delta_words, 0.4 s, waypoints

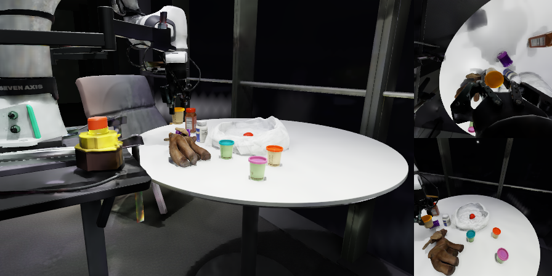R -108 162 997, 1 100 2, 63 -2 78, 51. Camera 296, 0 26 97, 100 0 0

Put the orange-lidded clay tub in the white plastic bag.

R right 140 up 40 away 1 tipnear 1 ccw 13 close 40
